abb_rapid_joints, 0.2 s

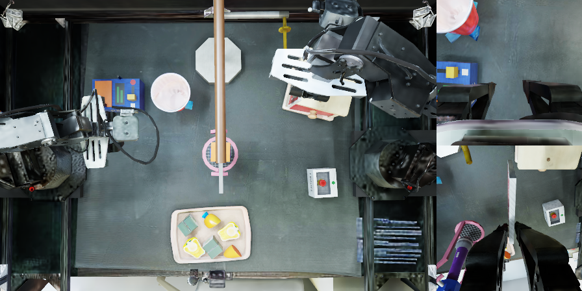R joints -26 -2 -13 1 104 78, 139 -156 317, 0 0 -100, -23 -97 0, 5. L joints 19 -29 45 -3 58 16, 75 236 152, 2 -26 -97, -100 -7 0, 32. Camera 19 -3 861, 4 0 -100, 0 -100 0
T_ROB_R: MoveAbsJ [-26.4,-2.0,-13.0,1.2,104.0,78.5], vmax, fine, tool0;
T_ROB_R: g_MoveTo 5.3;
T_ROB_L: MoveAbsJ [19.4,-28.6,45.1,-3.3,58.2,16.3], vmax, fine, tool0;
T_ROB_L: g_MoveTo 31.6;

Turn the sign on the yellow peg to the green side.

T_ROB_R: MoveAbsJ [-26.7,-2.4,-12.2,1.1,103.5,108.2], vmax, fine, tool0;
T_ROB_R: g_MoveTo 0.0;
T_ROB_L: g_MoveTo 31.1;
